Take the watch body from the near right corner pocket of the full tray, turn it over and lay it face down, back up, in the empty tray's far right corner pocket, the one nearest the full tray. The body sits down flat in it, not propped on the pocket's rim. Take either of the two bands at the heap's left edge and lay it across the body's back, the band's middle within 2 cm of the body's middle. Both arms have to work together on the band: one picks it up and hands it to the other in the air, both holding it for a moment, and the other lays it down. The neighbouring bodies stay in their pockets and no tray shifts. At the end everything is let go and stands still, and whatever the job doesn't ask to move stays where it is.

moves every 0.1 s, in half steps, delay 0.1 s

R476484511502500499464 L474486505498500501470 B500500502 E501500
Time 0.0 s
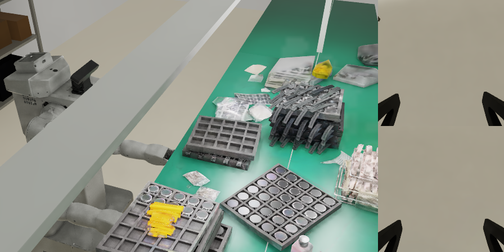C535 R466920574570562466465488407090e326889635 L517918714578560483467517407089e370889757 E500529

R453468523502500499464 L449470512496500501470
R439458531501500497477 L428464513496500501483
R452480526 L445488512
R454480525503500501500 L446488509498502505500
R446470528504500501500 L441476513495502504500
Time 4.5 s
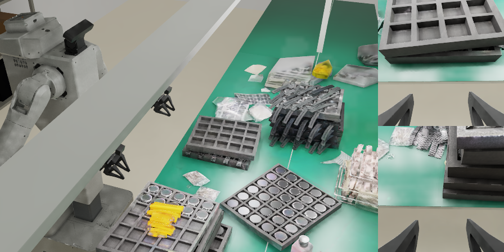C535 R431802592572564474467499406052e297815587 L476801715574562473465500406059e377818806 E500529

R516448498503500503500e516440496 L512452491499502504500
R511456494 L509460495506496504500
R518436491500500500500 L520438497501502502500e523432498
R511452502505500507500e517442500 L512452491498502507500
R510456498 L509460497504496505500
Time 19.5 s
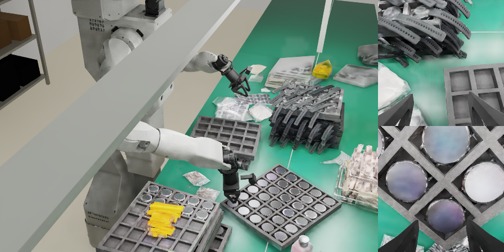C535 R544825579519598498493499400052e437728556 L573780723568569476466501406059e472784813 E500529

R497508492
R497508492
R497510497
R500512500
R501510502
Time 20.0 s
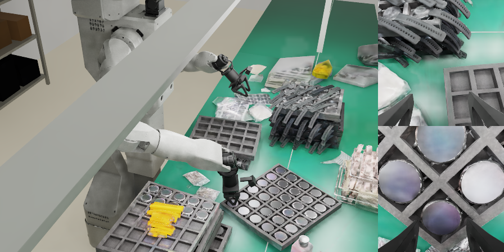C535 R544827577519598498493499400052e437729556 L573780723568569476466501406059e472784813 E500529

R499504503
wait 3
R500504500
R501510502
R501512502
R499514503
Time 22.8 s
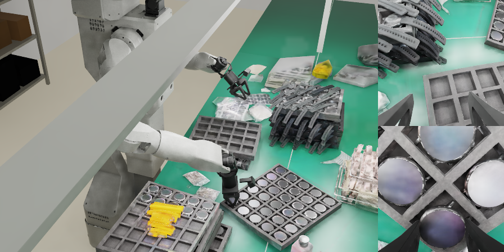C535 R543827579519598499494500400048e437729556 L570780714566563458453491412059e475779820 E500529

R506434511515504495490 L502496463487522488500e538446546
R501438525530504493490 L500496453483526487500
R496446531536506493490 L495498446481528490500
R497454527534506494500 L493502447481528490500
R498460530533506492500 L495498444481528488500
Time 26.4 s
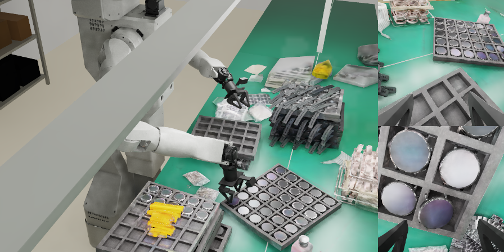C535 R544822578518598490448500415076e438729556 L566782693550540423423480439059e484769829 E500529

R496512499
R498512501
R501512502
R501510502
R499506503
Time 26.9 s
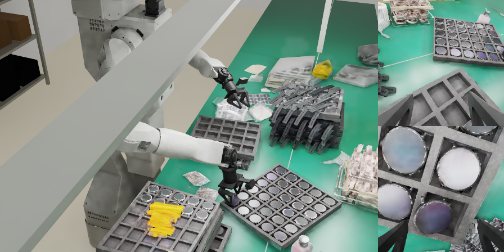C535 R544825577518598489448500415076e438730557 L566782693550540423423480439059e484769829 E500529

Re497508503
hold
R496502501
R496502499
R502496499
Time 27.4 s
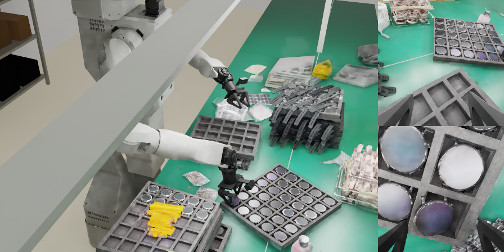C535 R543826578518598490448501415076e437731557 L566782693550540423423480439059e484769829 E500529

R504494499
R502496499
hold
hold
hold
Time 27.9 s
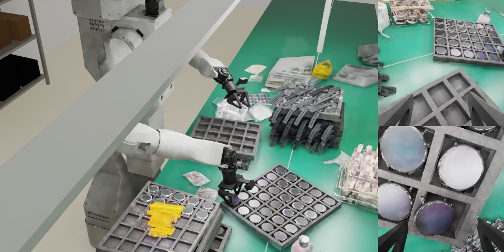C535 R544826578518598490448501415076e437731557 L566782693550540423423480439059e484769829 E500529

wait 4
R500502500
R500508500
R501512502
R501512502
R501506502
hold
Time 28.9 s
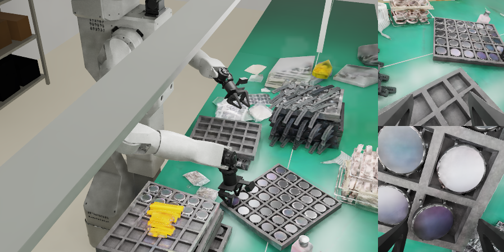C535 R544828578518598489448500415076e438732557 L566782693550540423423480439059e484769829 E500529

hold
hold
R498504501
R500506500
R500504500
hold
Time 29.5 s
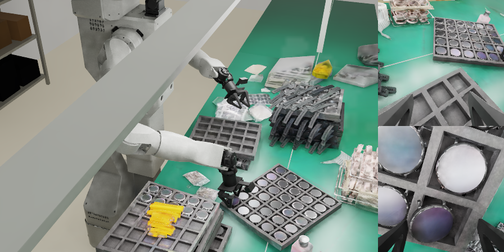C535 R544829577518598489448500415076e438732558 L566782693550540423423480439059e484769829 E500529

R501498504500500500493
R501498502500500500493
hold
hold
hold
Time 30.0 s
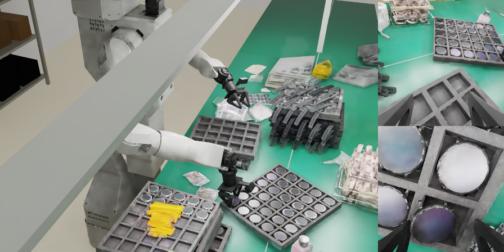C535 R544829578518598489448500415069e438732558 L566782693550540423423480439059e484769829 E500529

hold
R500498500500500500492
R500498500500500500492
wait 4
R500498500500500500493
R500498500500500500493
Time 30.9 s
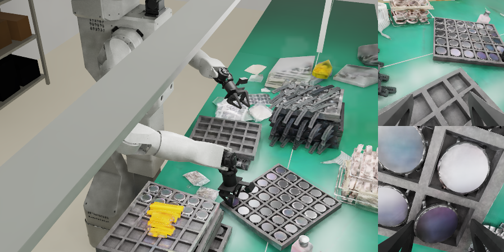C535 R544829578518598490448500415058e438732558 L566782693550540423423480439059e484769829 E500529

hold
hold
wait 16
R500496500500500500493
R500496500500500500493
hold
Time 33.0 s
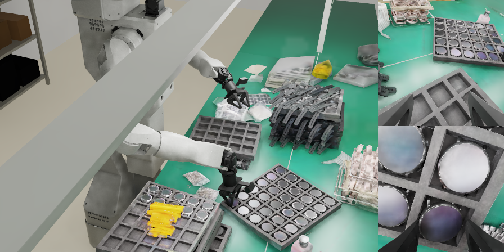C535 R544829578518598490448500415048e438732558 L566782693550540423423480439059e484769829 E500529

hold
hold
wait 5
R500490500500490500507
R500482500500480500507
R499484498500470500505
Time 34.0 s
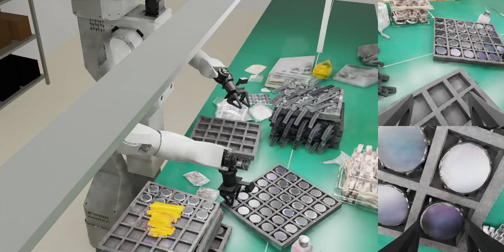C535 R544829578518598490452500412050e438732558 L566782693550540423423480439059e484769829 E500529

R502482493498466501500
R499484492498464501500
R501488496500464500500
R500488494498466501500
R500488494498466501500
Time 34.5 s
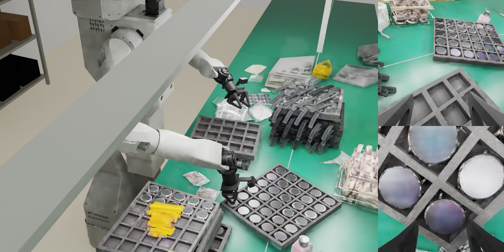C535 R544826579520598497484500401053e437729556 L566782693550540423423480439059e484769829 E500529

R500488494500480500500
R499492492
R500494494
R499498498
hold
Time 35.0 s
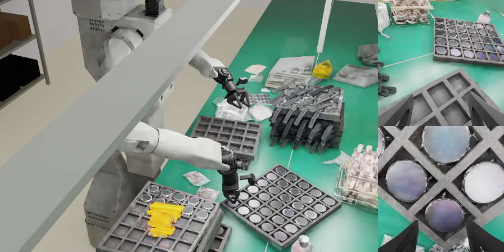C535 R544825579520598499493501400053e437728556 L566782693550540423423480439059e484769829 E500529

R499496498
R499496498
hold
hold
hold
R499504496
R499510496
R499510496
R498506501
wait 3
R502504506
R502508510
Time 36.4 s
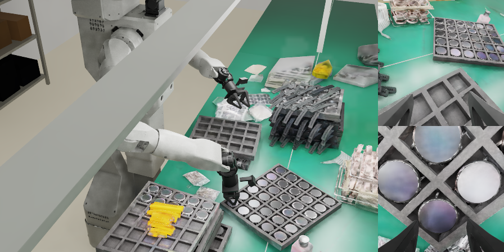C535 R544826577520598498493500400053e437728556 L566782693550540423423480439059e484769829 E500529

R500512511
R500516511
R499510504
R500504500
hold
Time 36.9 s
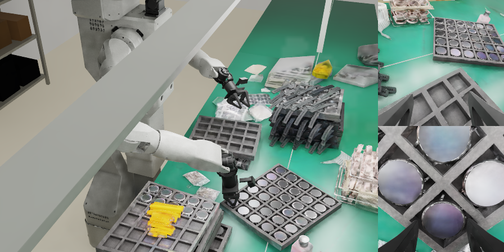C535 R544829578520598499493500400053e437729556 L566782693550540423423480439059e484769829 E500529

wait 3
R501506502
R501510504
R501512504
R499512503
R498512501
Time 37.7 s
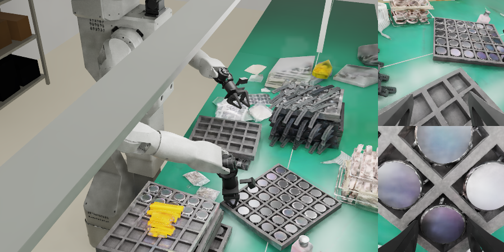C535 R544831578520598498493500400053e438730557 L566782693550540423423480439059e484769829 E500529

R498510501
R498506501
hold
hold
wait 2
R501502502500498500485
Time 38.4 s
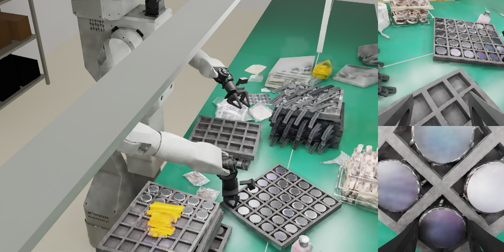C535 R544832578520598498493500400053e438730557 L566782693550540423423480439059e484769829 E500529

R501500502500498500485
R499500503500500500491
R499500503500500500492
R501498502500500500492
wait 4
R501482502 L498498482492508496500
R501464502 L494500466487518494500
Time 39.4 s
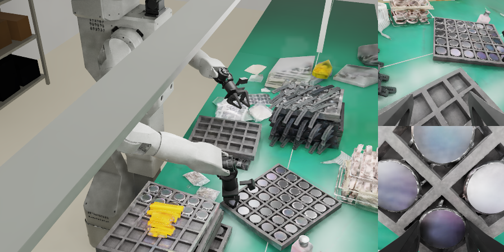C535 R544832578520598498493500400047e438730557 L566782693549539422422480440059e484769828 E500529

R499438504504500499490 L497500463485520495500
R500418506508500499490 L498500467487516494500
R499418504510502498490 L501496472489512493500
R507426508517504494490 L496498465487514494500
R503432525531506493490 L495498462485518493500
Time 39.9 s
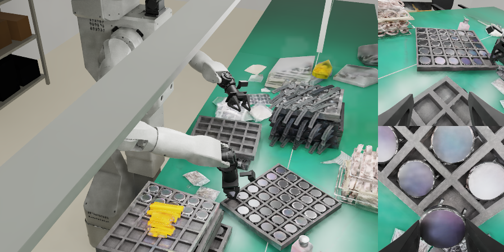C535 R544821582521598504493506400047e435726555 L565782685539528412413479455059e487770826 E500529

R498440530538506493490 L497498456483520494500
R499446526535506491490 L497498456483520494500
R499452528535506491490 L499496456485520493500
R501452532538506493490 L496496455484520491500
R498456530538506493490 L496496455482520492500
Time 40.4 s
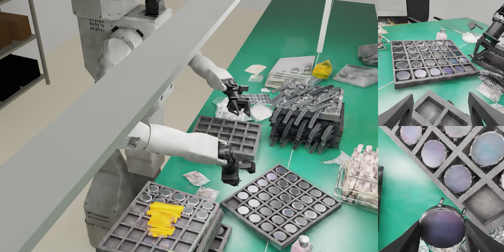C535 R545809591529590534490538408047e429723553 L562783675523514404405479475059e491774819 E500529

R498456530538508493490 L497496456483520494500
R498456529536508493490 L496498455483520494500
R499456528535506491490 L496494455482520492500
R501454532537506491490e486486497 L496496455482520492500
R500456534538506493490e486488497 L496496453485522493500
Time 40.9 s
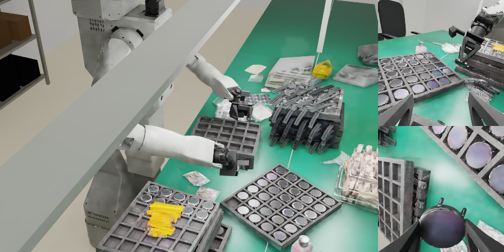C535 R545800601537571560490567427047e425723553 L561783665504499400401483496059e495779808 E500529

R500454530536506493490 L496496453485520493500
R510442528538508488490 L497492452482520492500e518524432
R503450531537508491490 L492492450482520492500e516524428
R497458533538506493490 L491496446483520494500
R497460537538504493490 L488490445483520494500
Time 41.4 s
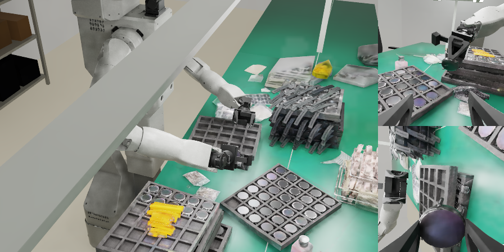C535 R546788612546542578493590457047e423724553 L558783654483484403402491519059e501785793 E500529

R501460538538506493490 L490486444485518493500
R506458540536506493490 L488482445487514494500
R509462542531504493490 L487484452490512497500
R509468535526502495490 L487488464493508498500
R508474529519500495490 L490490474495506498500
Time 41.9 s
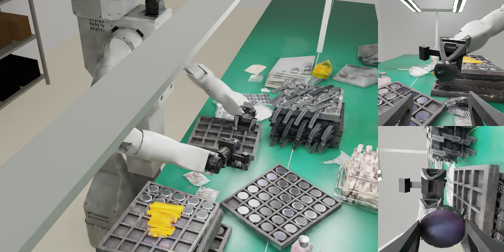C535 R547782619551517584497598482047e423727554 L556781644471477407405497530059e505787781 E500529

R510478522516502496490 L491492480497504497500
R511478517512502498490 L491492482
R507478514509502497490 L492492484497502499500
R506478511509500497490e498514505 L490494484497504499500
R506480511509500497490e498516507 L492494484
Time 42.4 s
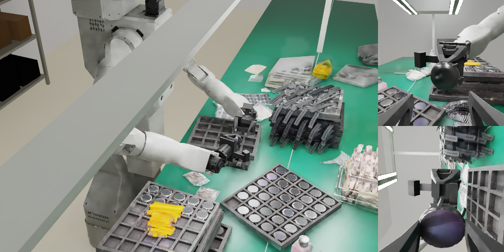C535 R549779624553507585499600492047e425730555 L555780640469476408405499533059e506787777 E500529

R503488514510500498490 L493494486497504499500
R499492515509500501490 L493494488
R500488506506500500490 L495496491
R502486499 L495496493
R503486497 L494498496
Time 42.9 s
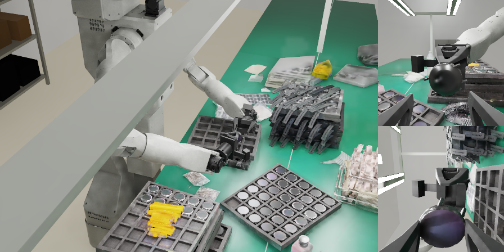C535 R549779628553502585499600498047e425733556 L554779638467475409406500534059e507787774 E500529

R503486497 L494498496
R503486497 L496498495
R502488495 L496498495
R501492497 L497498497
R499494498
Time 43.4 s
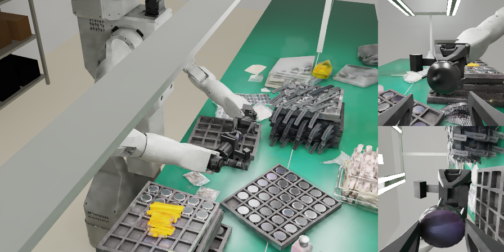C535 R550778627553501585500600499047e425733556 L553779637467475409406500534059e507787774 E500529

R500496500
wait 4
L493492488
L487488477
L484488474
L487488477
L493490481
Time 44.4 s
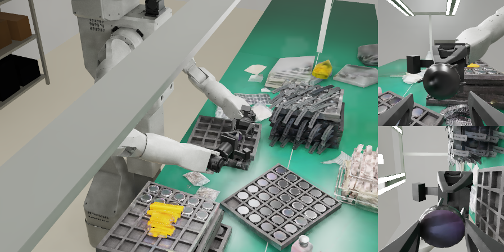C535 R550778627553501585500600499047e425733556 L551779633466475409406500535059e507788772 E500529

L495492485
L496494489
L496494489
L495494487
L495494485
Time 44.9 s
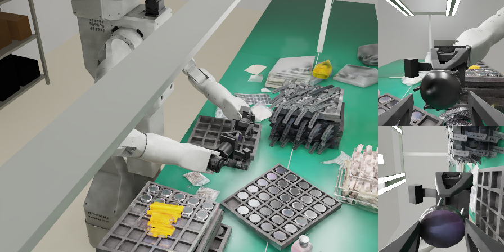C535 R550778627553501585500600499047e425733556 L550778631466475409406500535059e507788770 E500529

L496494489
L498496494
hold
L502498499500500500478
L500498500500500500479
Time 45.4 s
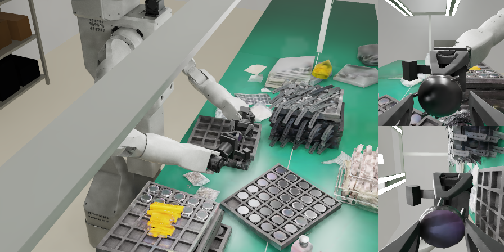C535 R550778627553501585500600499047e425733556 L549777629466474409406500535054e507788768 E500529

L500496500500500500489
L500498500500500500491
L500500500500500500491
L500498500500500500492
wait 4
L500498500500500500514
L500498500500500500506
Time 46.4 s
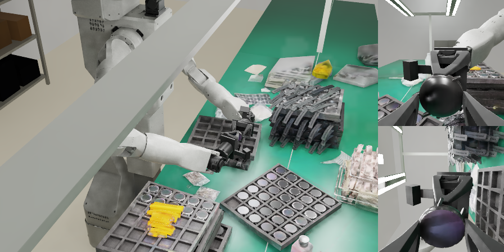C535 R550778628553501585500600499047e425733556 L549777629467474409406500534048e507788768 E500529

hold
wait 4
L499496498
L498496494
L498498494
L499498496
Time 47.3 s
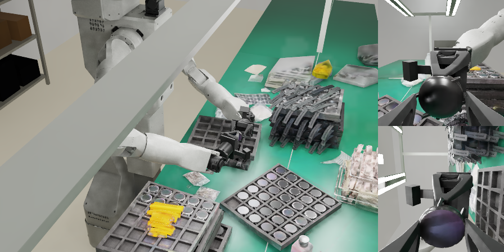C535 R550778628553501585500600499047e425733556 L549777628466474409406501535053e507788768 E500529

L499498498500500500485
L500498500500500500485
L500498500500500500491
L500498500500500500491
L500498500500500500491
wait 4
R500498500500500500516
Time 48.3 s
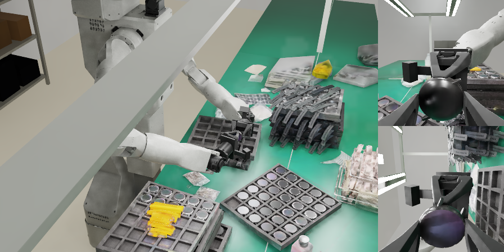C535 R550778628553501585500600499047e425733556 L549776628467474409406501535047e507788768 E500529

R500498500500500500516
R500498500500500500512
hold
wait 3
R485498476 L510504526503498501490
R470500451 L519514553507498502490
